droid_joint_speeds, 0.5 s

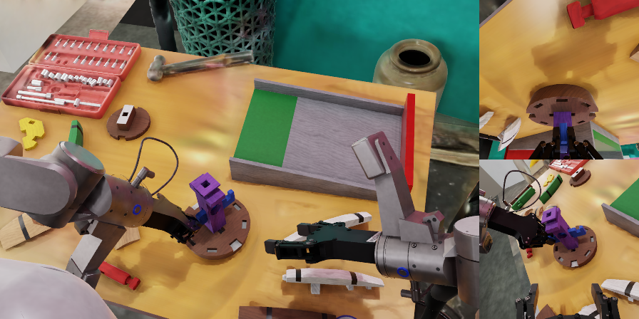R joints -13 42 0 -102 31 37 59, 342 -164 127, 24 85 -47, 71 -49 -51, 70. L joints -71 32 107 -107 75 -25 -44, 376 -5 71, 39 -32 -86, 62 78 -2, 10. Camera 12 -202 725, 60 17 -78, 19 -98 -8

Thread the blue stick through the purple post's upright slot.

[0.00, 0.00, 0.00, 0.00, 0.00, 0.00, 0.00, 0.00, 0.01, -0.01, 0.01, 0.01, 0.01, 0.01, 0.01, 1.00]
